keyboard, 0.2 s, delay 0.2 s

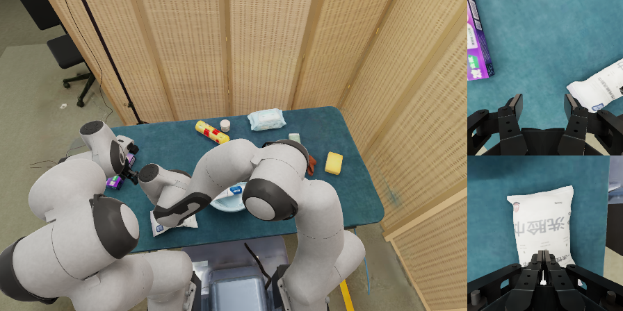R -279 1036 408, 0 100 0, 4 0 -100, 1. L -438 924 501, 0 100 0, 92 0 -39, 52. Camera 1126, -1 83 55, 100 1 0

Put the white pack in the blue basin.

R> d14 r7 w5 q2 x1 L> d9 f11 s15 k1 q2 l3
